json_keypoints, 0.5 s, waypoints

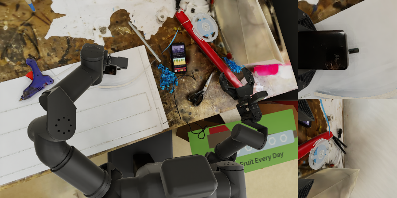R 480 -338 216, 94 24 -26, 25 -97 2, 108. L 494 281 46, 1 0 -100, -99 10 -1, 70. Camera 299 200 1066, 3 -16 -99, 0 -99 16
{"right": {"points": [367.8, -365.8, 247.3, 464.4, -275.5, 215.5, 496.1, -399.5, 217.4]}, "left": {"points": [492.8, 280.6, 165.9, 449.4, 285.3, 45.4, 539.1, 276.0, 46.5]}}

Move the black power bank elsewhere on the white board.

{"left": {"points": [496.6, 292.0, 158.9, 472.4, 293.1, 38.8, 521.3, 291.0, 38.9]}}
